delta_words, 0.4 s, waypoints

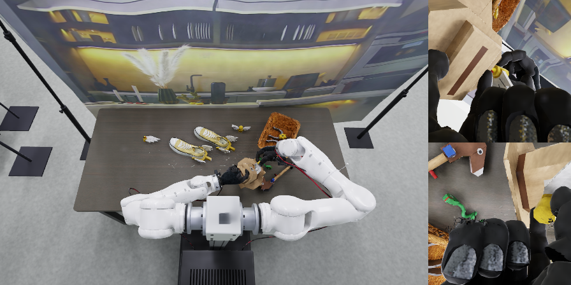R 252 1144 483, -71 48 -51, -3 -74 -67, 16, tips 10 -144 199, 7 -165 192, 2 -128 109, 15 -127 98, 24 -125 89. L 162 1177 445, 53 75 39, 72 -64 25, 40, tips -22 133 195, -11 178 190, -18 123 105, -6 123 92, 0 126 80. Camera 1347, 1 88 47, 100 -2 0

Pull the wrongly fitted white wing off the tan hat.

R right 31 up 72 away 11 tipaway 3 ccw 1 tipleft 6 close 16t500500500i500500500l500500500 L left 84 up 47 away 12 tipnear 6 ccw 10 tipleft 4 close 40t500501500i500500500r500500500l500500500
